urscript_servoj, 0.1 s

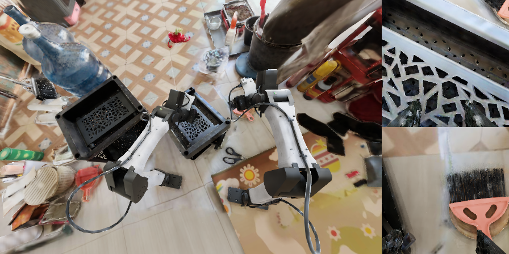R joints 9 108 101 -53 -10 -18, 460 -119 203, 46 26 -85, 50 -87 0, 66. L joints -10 87 70 -42 16 -3, 364 116 169, 44 -37 -82, -28 -92 26, 39. Camera 89 16 777, 31 15 -94, 19 -98 -10
servoj([0.1648, 1.8825, 1.7664, -0.9232, -0.1831, -0.3118]) # right
rq_move(76) # right
servoj([-0.1718, 1.5100, 1.2202, -0.7321, 0.2871, -0.0455]) # left
rq_move(149) # left

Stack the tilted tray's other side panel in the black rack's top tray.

rq_move(75) # right
servoj([-0.1805, 1.5074, 1.1809, -0.6158, 0.2290, -0.0372]) # left
